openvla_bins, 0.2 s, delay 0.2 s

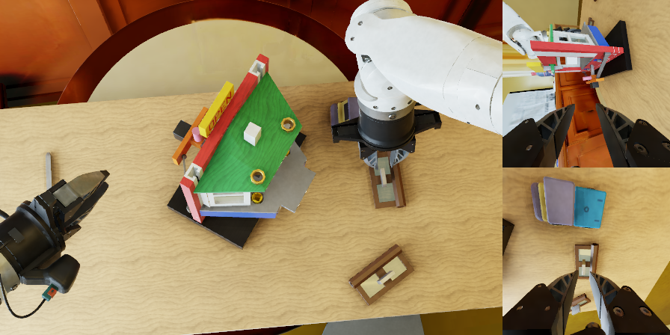R 198 -5 977, 14 52 84, 99 -13 -9, 19. L -204 20 875, 64 -56 53, -27 49 83, 34. Camera 1064, 0 -29 -96

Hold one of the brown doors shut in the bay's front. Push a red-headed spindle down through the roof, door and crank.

127 128 127 128 127 128 57 119 135 134 100 150 71 108
